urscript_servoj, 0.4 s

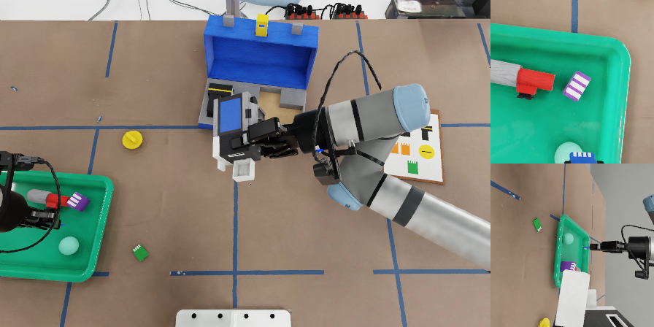R joints 40 -55 79 5 129 -76, 429 -18 248, -8 92 -39, -6 39 92, 61. L joints -35 -81 -125 -109 -117 -67, 303 400 130, -2 -8 -100, -1 -100 8, 26. Camera 186 -24 821, 35 0 -94, 0 -100 0
servoj([0.6922, -0.9648, 1.3752, 0.0801, 2.2561, -1.3239]) # right
rq_move(76) # right
servoj([-0.6061, -1.4203, -2.1787, -1.8954, -2.0386, -1.1710]) # left
rq_move(180) # left

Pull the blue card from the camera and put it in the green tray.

servoj([0.6955, -0.9649, 1.3825, 0.0669, 2.2598, -1.3734]) # right
rq_move(195) # right
servoj([-0.5184, -1.2538, -2.0375, -2.1558, -1.9294, -1.2168]) # left
rq_move(255) # left
